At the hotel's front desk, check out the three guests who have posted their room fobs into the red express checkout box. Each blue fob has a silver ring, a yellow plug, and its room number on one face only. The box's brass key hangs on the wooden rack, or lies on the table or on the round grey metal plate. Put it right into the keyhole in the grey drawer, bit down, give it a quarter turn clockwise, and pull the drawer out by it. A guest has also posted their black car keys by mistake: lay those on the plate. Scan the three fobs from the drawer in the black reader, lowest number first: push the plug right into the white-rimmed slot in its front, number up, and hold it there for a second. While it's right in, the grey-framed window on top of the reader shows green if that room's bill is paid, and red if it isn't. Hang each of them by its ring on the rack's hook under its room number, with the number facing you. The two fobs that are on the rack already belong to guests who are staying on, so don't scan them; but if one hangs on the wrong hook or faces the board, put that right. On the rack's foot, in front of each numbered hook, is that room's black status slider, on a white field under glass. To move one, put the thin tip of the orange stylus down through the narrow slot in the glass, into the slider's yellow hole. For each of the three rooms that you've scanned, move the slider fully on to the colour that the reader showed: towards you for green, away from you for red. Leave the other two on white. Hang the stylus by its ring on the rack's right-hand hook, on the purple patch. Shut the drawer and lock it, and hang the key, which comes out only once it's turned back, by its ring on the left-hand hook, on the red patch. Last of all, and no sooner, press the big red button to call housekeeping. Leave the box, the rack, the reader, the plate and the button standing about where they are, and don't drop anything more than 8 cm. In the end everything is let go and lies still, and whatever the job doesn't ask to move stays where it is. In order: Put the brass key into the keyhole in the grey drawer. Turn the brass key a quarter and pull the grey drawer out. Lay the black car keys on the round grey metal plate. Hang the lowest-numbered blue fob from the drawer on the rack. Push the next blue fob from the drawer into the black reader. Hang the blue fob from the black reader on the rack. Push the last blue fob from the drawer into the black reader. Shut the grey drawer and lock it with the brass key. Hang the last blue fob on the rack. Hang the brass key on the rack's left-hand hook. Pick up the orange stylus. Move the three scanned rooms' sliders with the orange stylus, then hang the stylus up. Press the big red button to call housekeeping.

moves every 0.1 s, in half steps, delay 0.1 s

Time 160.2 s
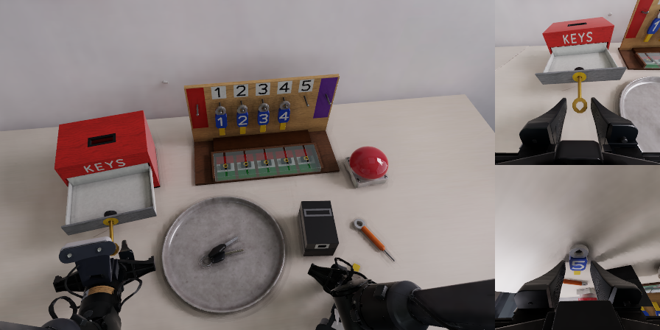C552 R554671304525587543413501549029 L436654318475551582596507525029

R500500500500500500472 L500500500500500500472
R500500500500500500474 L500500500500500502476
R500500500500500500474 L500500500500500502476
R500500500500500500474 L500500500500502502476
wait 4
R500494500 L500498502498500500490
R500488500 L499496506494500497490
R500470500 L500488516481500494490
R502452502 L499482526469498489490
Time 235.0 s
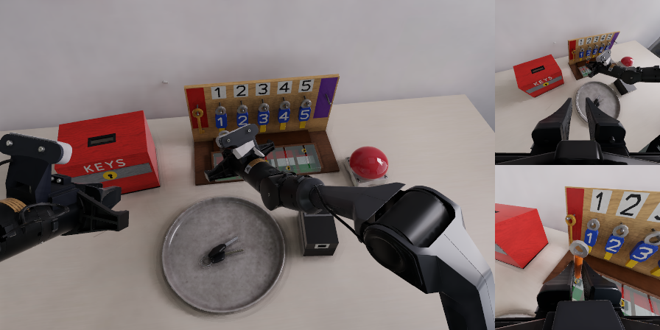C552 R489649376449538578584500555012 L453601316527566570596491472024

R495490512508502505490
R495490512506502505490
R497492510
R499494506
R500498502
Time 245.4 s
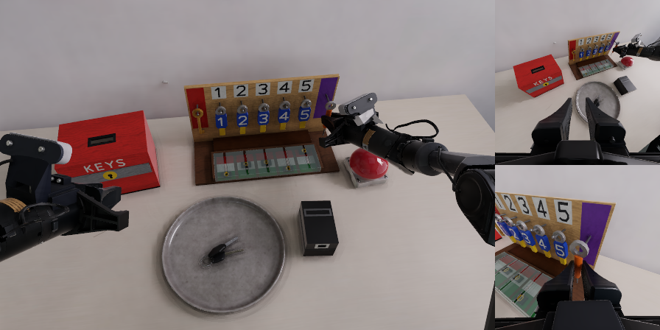C552 R551647398449535578584500555012 L453601316527566570596491472024

hold
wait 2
R500500502
R500500504
R499500506
R499498508
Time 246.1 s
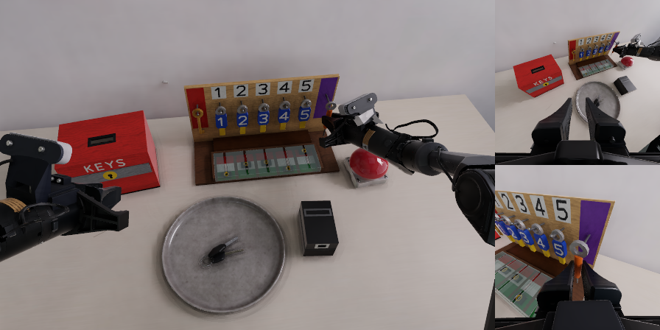C552 R551647398449535579584500554012 L453601316527566570596491472024

R499498510
R499498512
R499500514
R496500516
R497498514
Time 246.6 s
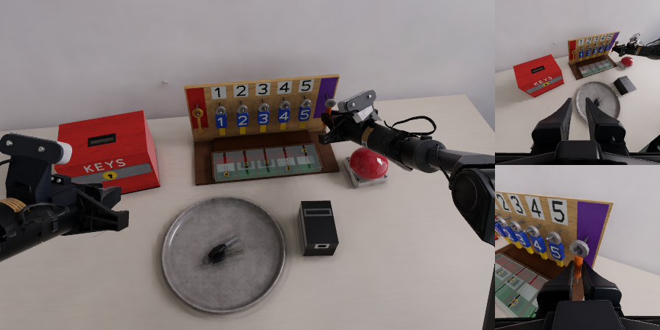C552 R551647401449535579584500554012 L453601316527566570596491472024

R497500514
R497504514
R497504510
R497508506
R496508504
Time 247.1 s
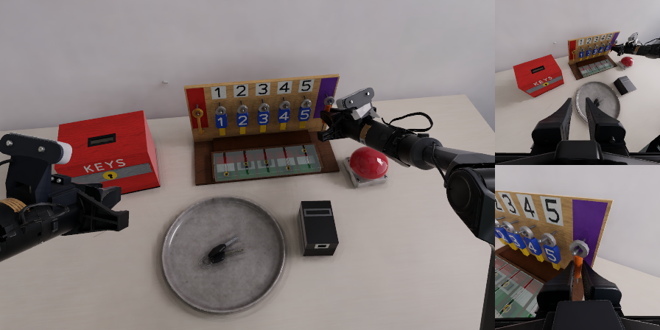C552 R551648403449535579584500554012 L453601316527566570596491472024

R496504502
R498502502
hold
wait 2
R498500500500498500518
R496500500500498500518
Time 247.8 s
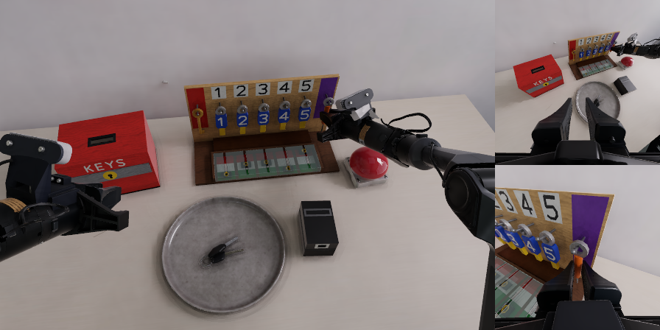C552 R551649404449535579584500554016 L453601316527566570596491472024

R498500500500500502513
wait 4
R500496498
R500496498
R512490483502500500500
R526484466
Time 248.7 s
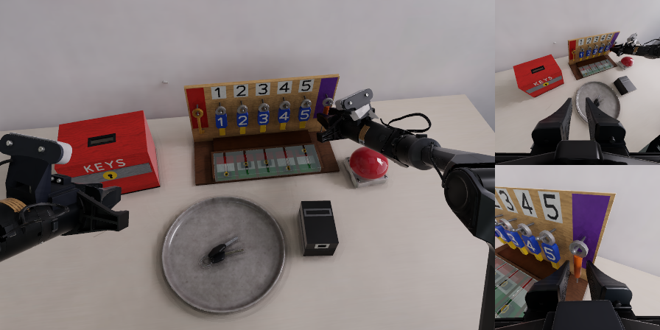C552 R551649403449535578584501554029 L453601316527566570596491472024

R554470467503512492500
R579456476506524485500
R614452502497546476500
R643458521487566467500
R646474503467574468500
